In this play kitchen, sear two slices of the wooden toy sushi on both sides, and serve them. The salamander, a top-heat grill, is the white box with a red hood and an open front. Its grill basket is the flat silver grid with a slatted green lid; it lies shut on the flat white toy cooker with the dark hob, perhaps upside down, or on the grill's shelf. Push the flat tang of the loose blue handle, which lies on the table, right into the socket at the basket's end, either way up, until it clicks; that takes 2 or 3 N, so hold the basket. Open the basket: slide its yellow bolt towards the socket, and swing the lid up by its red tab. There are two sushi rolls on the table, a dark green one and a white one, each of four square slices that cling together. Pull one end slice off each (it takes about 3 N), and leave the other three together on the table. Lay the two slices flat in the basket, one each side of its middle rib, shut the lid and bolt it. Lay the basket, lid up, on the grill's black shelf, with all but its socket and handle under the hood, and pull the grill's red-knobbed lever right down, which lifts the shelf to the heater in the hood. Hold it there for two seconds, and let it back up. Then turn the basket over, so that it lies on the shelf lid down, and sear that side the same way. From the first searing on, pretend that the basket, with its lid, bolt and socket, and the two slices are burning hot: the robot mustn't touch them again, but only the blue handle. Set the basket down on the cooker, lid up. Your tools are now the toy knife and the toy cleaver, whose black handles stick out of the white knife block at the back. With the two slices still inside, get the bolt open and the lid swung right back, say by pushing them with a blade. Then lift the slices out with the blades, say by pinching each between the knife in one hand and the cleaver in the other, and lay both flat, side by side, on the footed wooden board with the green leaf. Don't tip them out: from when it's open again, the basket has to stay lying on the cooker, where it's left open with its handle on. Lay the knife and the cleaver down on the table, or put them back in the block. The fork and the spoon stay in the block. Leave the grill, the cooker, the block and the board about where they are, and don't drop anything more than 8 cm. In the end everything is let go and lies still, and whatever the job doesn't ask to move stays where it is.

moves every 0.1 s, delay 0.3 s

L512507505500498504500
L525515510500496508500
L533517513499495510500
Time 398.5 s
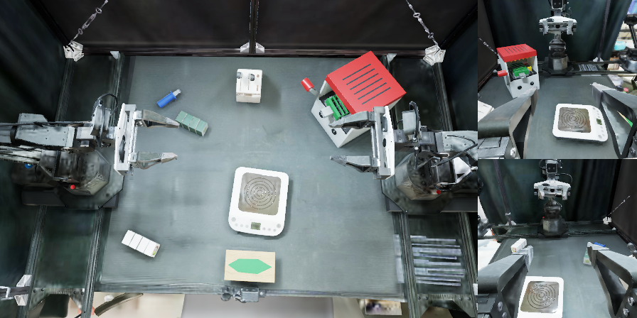C572 R544666313400498504504501600063 L466668315600499498498495400063

L535514514498494509500
L536513514499494508500
L536512513499495508500
L536511513498495507494
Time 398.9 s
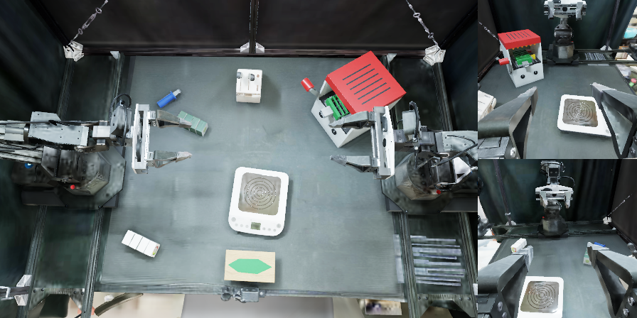C572 R544666313400498504504501600063 L473675318599510503503495400063

L536513514499494506494
L535512514499494505500
L536511514499494505500
L537510514499495504500
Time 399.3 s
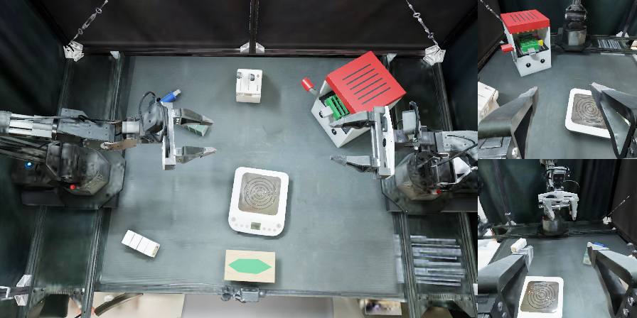C572 R544666313400498504504501600063 L485683323597522509510495401060

L536510514500495503500
L536509514501495502500
L537509514500494502500
L536509514500494502500
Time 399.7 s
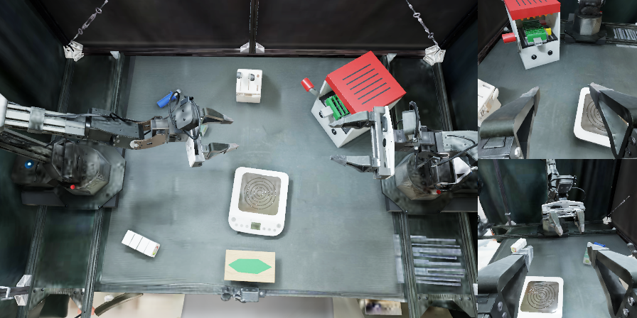C572 R544666313400498504504501600063 L497690328594531515517496402058

L536509514500494501494
L536508514500495500494
L536508515501495500500
L536507515501494499500
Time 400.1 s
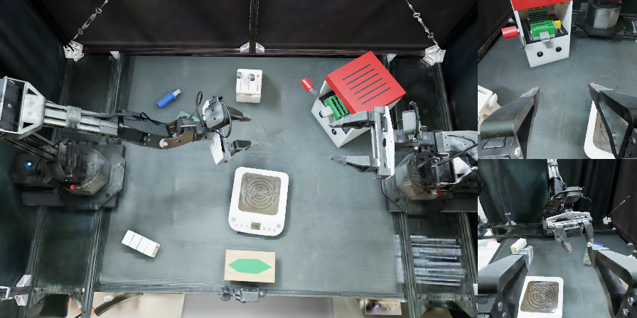C572 R544666313400498504504501600063 L509698333591537521523498403057

L537506515501494499500
L536506514501495499500
L536505514500495498500
L536504515500494498500
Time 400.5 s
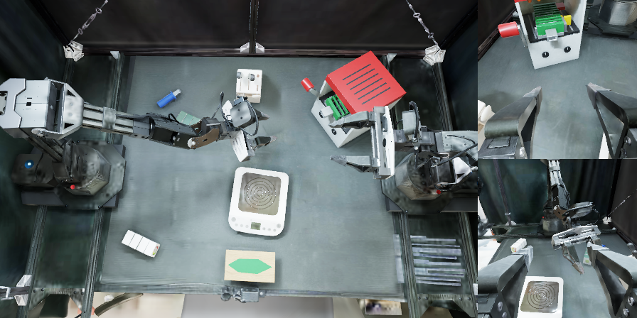C572 R544666313400498504504501600063 L521705338588540527529500404053

L534503514501494497500
L525496509500496497500
L521494507500497497494
L520493507500498496494
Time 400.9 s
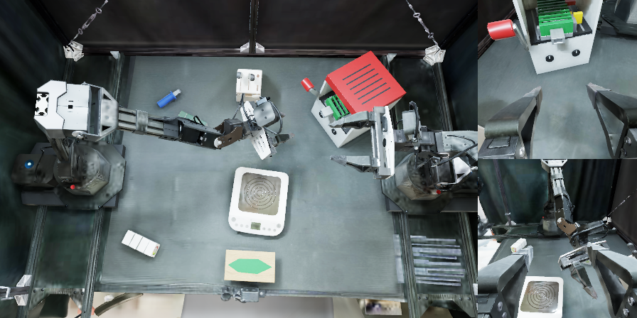C572 R544666313400498504504501600063 L533712342585541533535502406053

L519492506500498496500
L517491506501498496500
L515487505501498496500
L512487504501498496500
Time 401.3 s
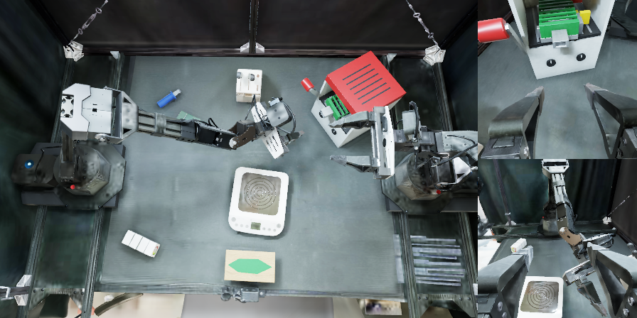C572 R544666313400498504504501600063 L539717345584542536538502408047

L511487504500498496500
L511486503500499496500
L511485502501499496500
L510485502501499497500
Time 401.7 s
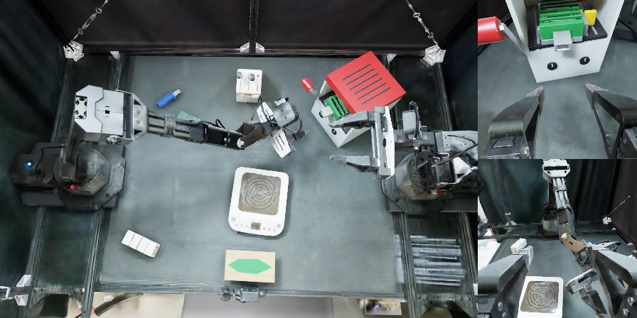C572 R544666313400498504504501600063 L543719347583541538541502409047

L508484501501500497500
L506483501500500496500
L505482499500500496500
L504482501500500496500
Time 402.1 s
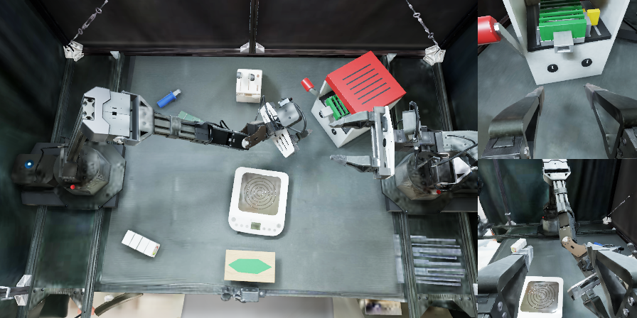C572 R544666313400498504504501600063 L545720348582541539542503409047

L504482500500500496500
L504481500500500496500
L503483500500500497500
L502485500
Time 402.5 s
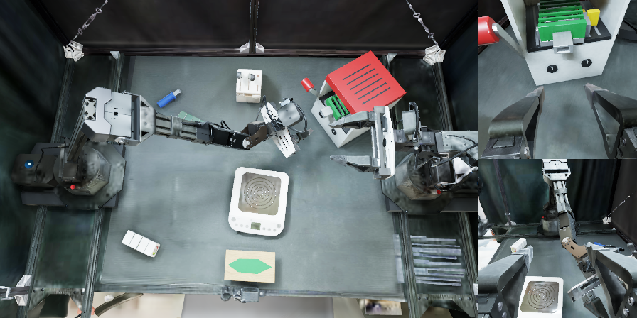C572 R544666313400498504504501600063 L546720348582541539542503409047

L501488500
L501492500
L501495500
hold
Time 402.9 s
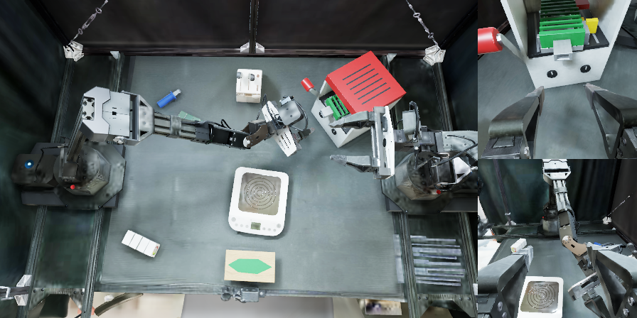C572 R544666313400498504504501600063 L547718348583539539542502409047

hold
hold
hold
L509500504
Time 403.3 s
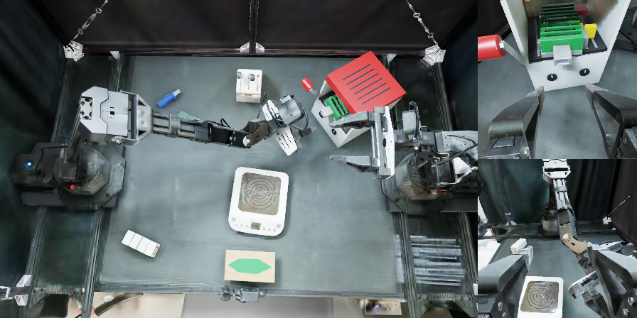C572 R544666313400498504504501600063 L547716348583539539542502409047

L518501507
L523507509
L523513510
L523514510
L524514509
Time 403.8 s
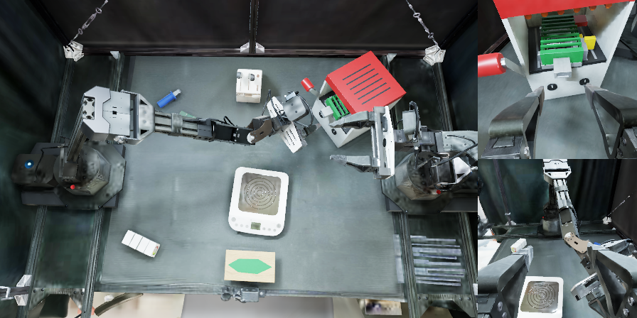C572 R544666313400498504504501600063 L551713349584537539541502409047

L516512506498499501460
L507512501498500501460
L502511499499500501467
L500512500499500502477
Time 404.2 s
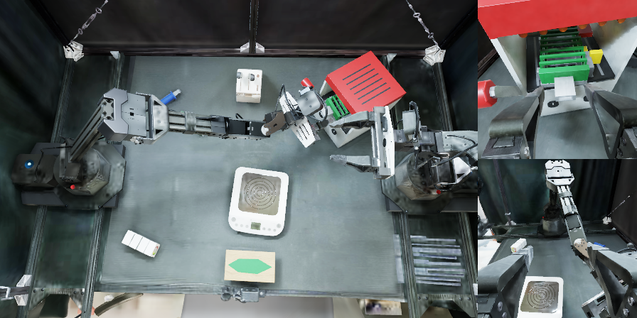C572 R544666313400498504504501600063 L559714353584537539542502409040

L500512499499500502477
L500510500500500501477
L498503498
L496495497
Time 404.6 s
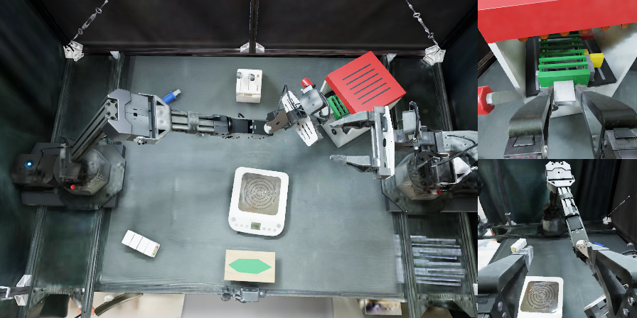C572 R544666313400498504504501600063 L560714353584537539542501409024

L482494490
L470494485
L462494480
L461493475
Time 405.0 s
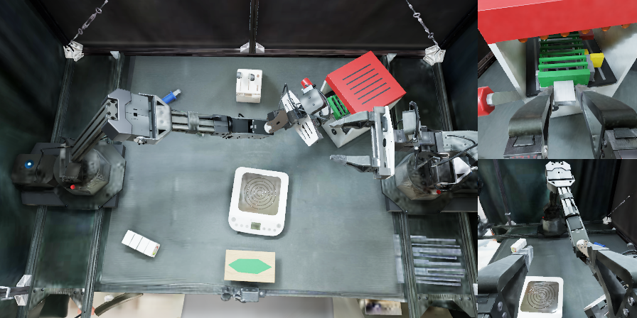C572 R544666313400498504504501600063 L559714353584538540542502409024

L467492476
L468492477
L465492477
L469490480
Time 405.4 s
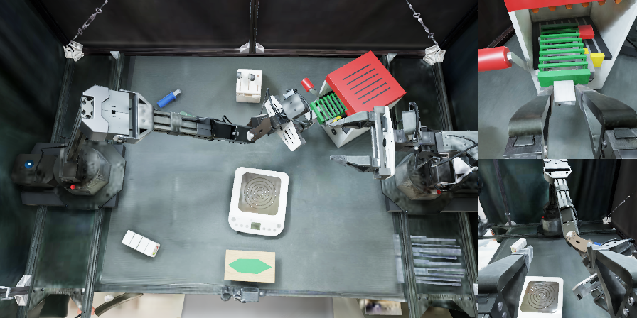C572 R544666313400498504504501600063 L547714349583539540543501410024

L470491476501503499490
L470491472502505499490
L473492474502505499490
L474492470502507499490
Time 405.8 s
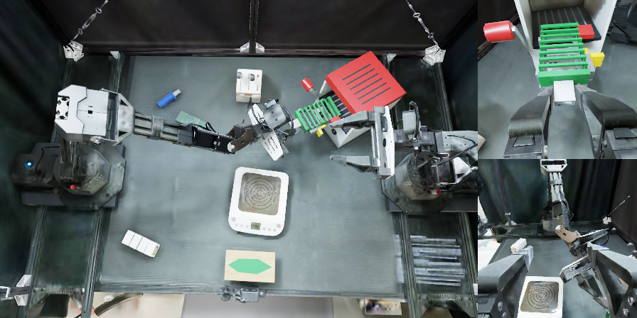C572 R544666313400498504504501600063 L536714343583540539542502409024

L472494469502508499490
L475495471502508499490
L474498469502509499490
L472499468501510499490
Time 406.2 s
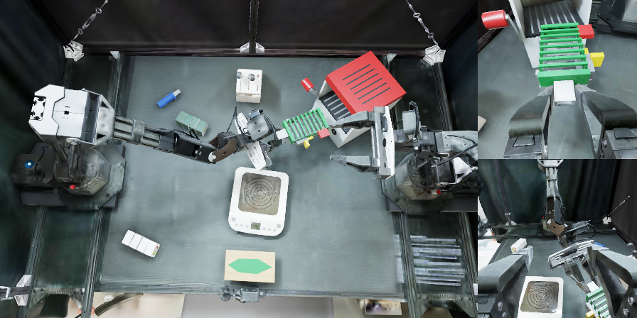C572 R544666313400498504504501600063 L527712334585539535537502407024

L475499471501509500490
L474501470501509500490
L472502468501510499490
L474503471501509499490
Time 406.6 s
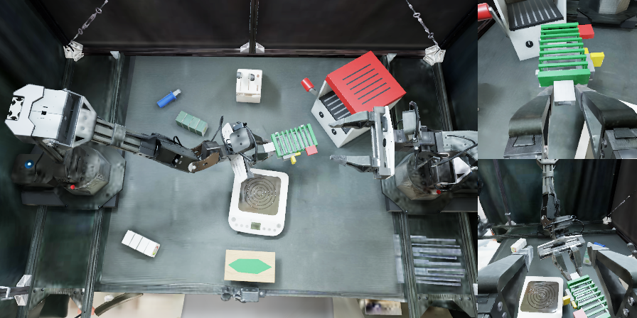C572 R544666313400498504504501600063 L518712325588539526527503404024

L474504470501510500490
L474505471501510500490
L475506472500510500490
L483504481500507500490
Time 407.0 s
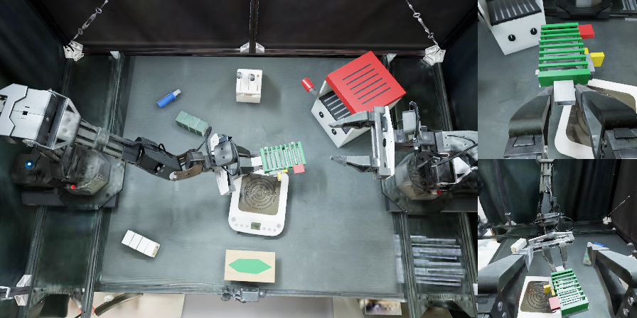C572 R544666313400498504504501600063 L510713315591539517517503401024

L485504484501506500490
L486504487500505500490
L486505485500505501490
L488505487500505501490
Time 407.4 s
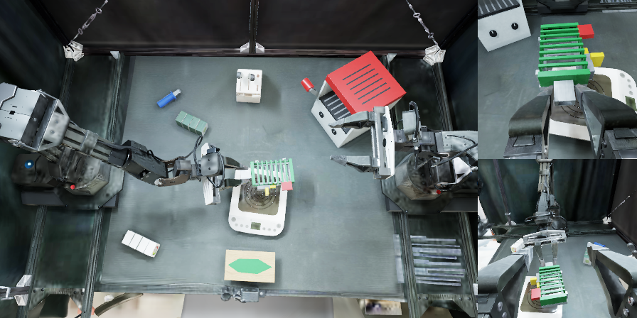C572 R544666313400498504504501600063 L503714308592539508507502400024

L489504489500504500490
L489505490500503501490
L491504490500503500490
L491504491500503500490
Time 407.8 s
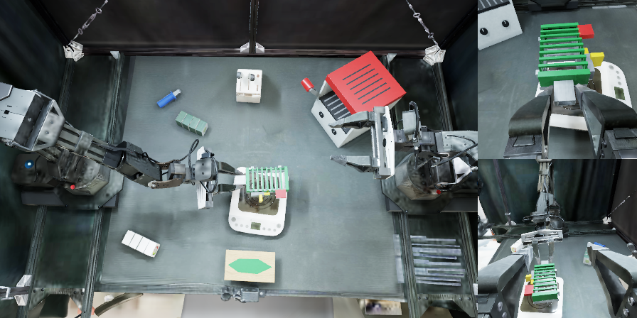C572 R544666313400498504504501600063 L500715304592540503503502400024

L491505491500503500490
L492503493
L494503495
L495502497
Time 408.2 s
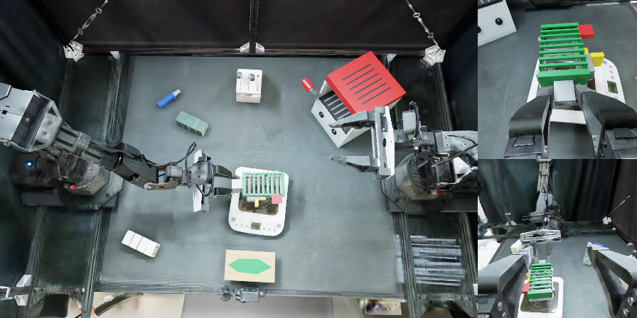C572 R544666313400498504504501600063 L498716302592540500500502400024

L496502498
L496503497
L496503498
L498501498
L498501499
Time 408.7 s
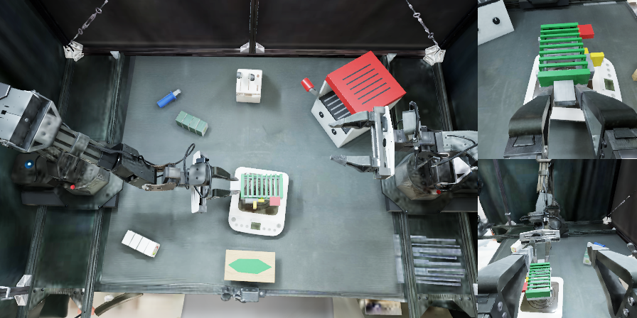C572 R544666313400498504504501600063 L497717301592540500499502400024

hold
hold
hold
hold
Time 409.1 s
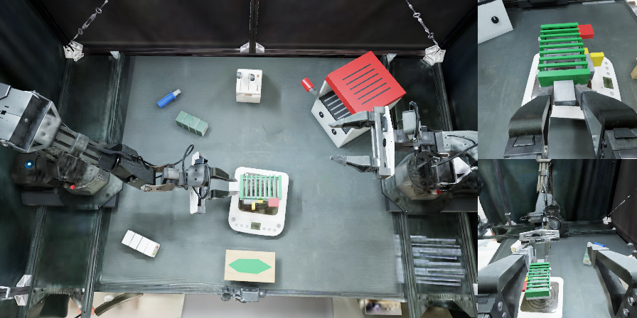C572 R544666313400498504504501600063 L496717300592540499498502400024

R498514496498499498493 L501507499
R495529492496498495493 L502514500500500501490
R494539488495497493500 L503519499
R494542487496497492493 L502522500
R494542487496497492493 L502522500501500502490
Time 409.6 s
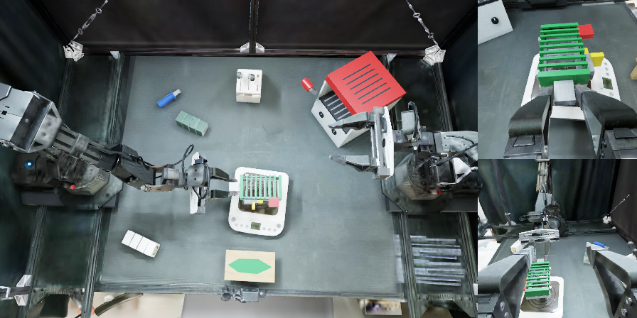C572 R544668312400499504504502600059 L496717300592539499498501400024

R494541487496498492500 L503521500
R494541488498498491492 L502518500
R495542487499498491493 L502514500
R495542488500499490500 L502512501
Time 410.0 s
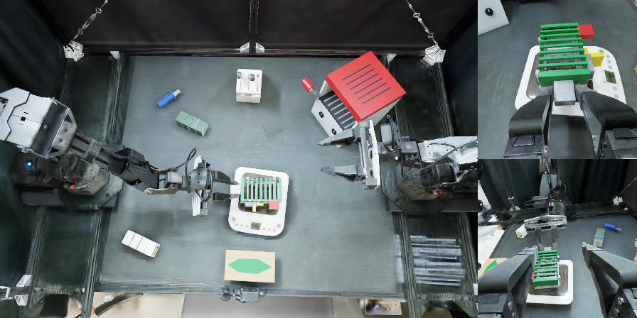C572 R541682309400508501502507600051 L497724300591541499498501400024

R495540488501499490492 L502511501
R496542488502499490492 L501509501
R495540488503500491500 L501508501
R495539488505500492492 L501507502
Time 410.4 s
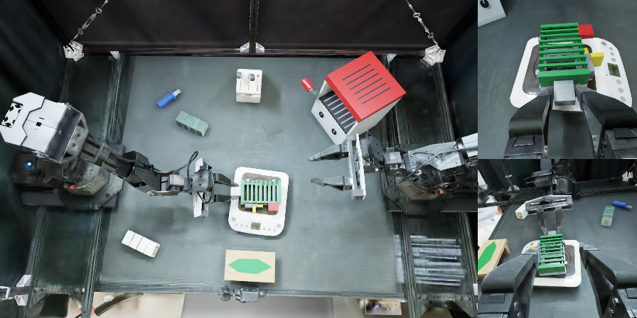C572 R538697305402520500501509600042 L497728300591541499498502400024

R495539487506500492493 L501505501
R493537488506500492500 L501503501
R494520491503499496500 L501502501500499501527
R496506495 L501502501500499501527
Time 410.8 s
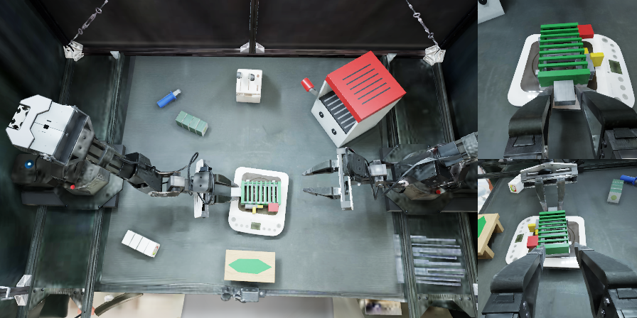C572 R537713301405532501503505600031 L497730299591541499498502400024

R497498497 L501502501499499501522
R497496497 L501502500500500501505
R497496497 L500503500
R497495497
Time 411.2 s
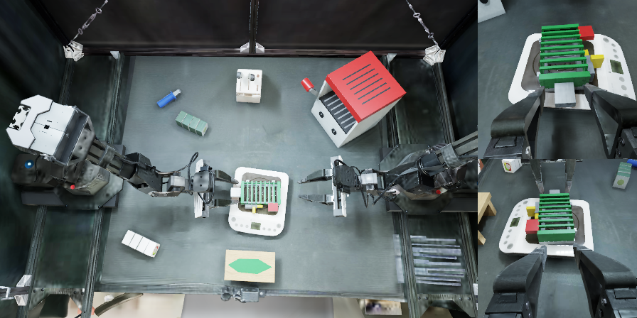C572 R536721299408538502503500600030 L497730300591541499498501400047

R499497498
R500498498
R500498499
R499498499 L494486501
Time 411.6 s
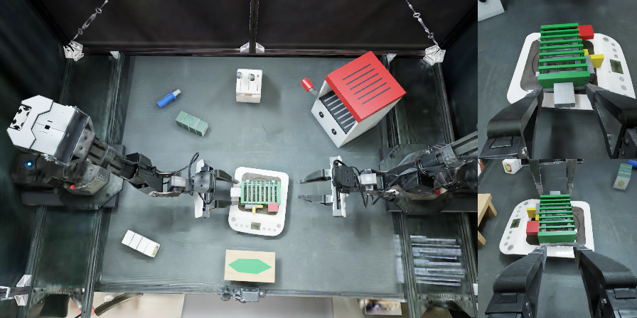C572 R535721299407538502503500600030 L497731300591542499498501400050

L488473501
L484462500
L481461499
L477479511500500501500
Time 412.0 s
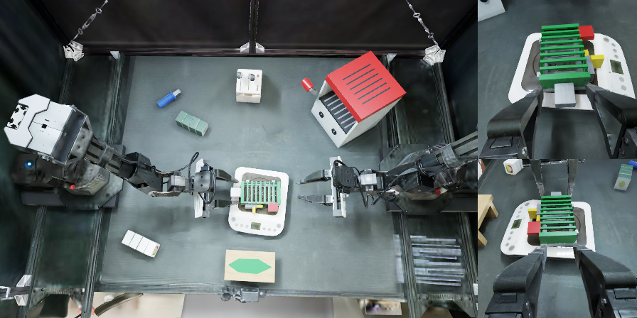C572 R535720298407538502502501600030 L497728300591542499499501400050

L473495523501499501500
L471506533503498501500
L480506525502498501500
L480505525502498501500
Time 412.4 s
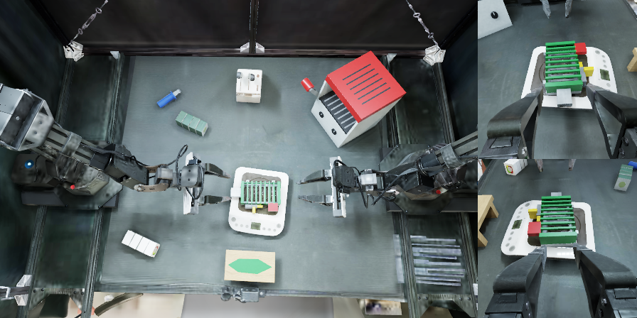C572 R535720298407537502502501600030 L491717301591542499498502400050

L477506527502497501500
L473508535502496501500
L480506525502497501500
L479506524502496502500
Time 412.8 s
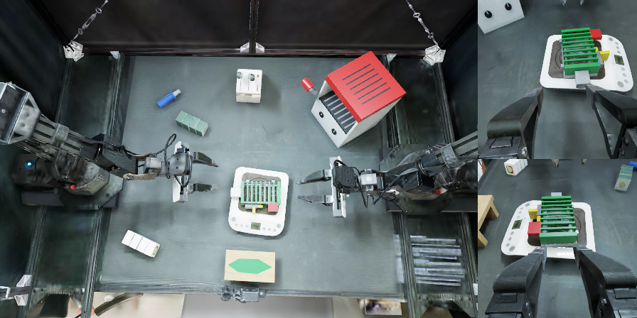C572 R535720298407537502502501600030 L483719310591542501500504400050

L476507525501496502500
L472509533500494502500
L479508525500495501500
L479507524501494501500
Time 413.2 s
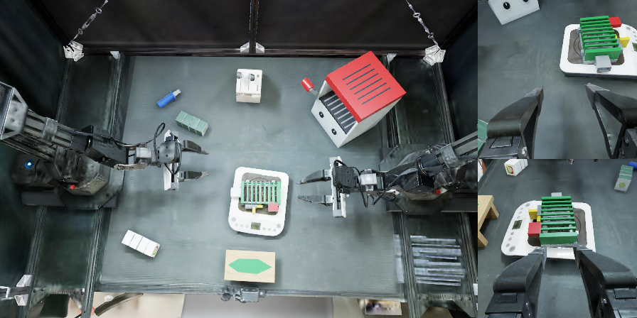C572 R535720298407537502502501600030 L477720319590543506504506400050

L476507525500493502500
L472509533500490502500
L479508524500493502500
L478509522499493502500
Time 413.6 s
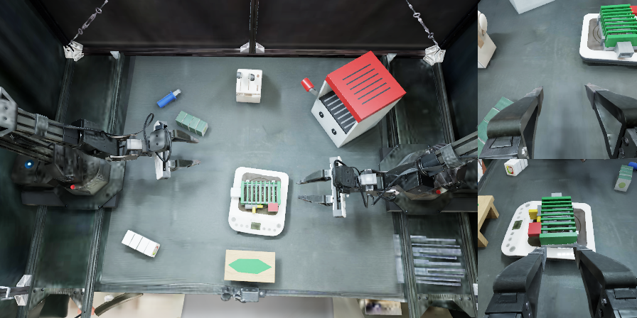C572 R535720298407537502502501600030 L470722328589544512510507401050

L475509525499491502500
L471510532498488503500
L479508522499492502500
L478508522498491502500
